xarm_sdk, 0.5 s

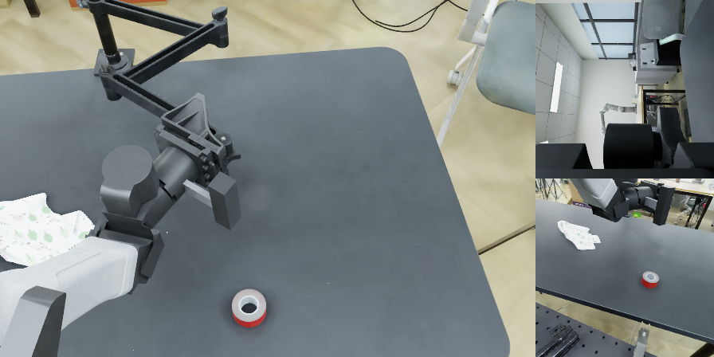R 591 -168 217, 83 -56 4, 3 -3 -100, 22. Camera 55 -266 804, 57 0 -82, -1 -100 0
arm.set_servo_cartesian([590.9, -168.0, 217.5, -87.8, -0.4, -124.2])
arm.set_gripper_position(258)

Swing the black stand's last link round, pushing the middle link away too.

arm.set_servo_cartesian([687.5, -128.5, 173.6, -94.9, 0.3, -94.5])
arm.set_gripper_position(0)
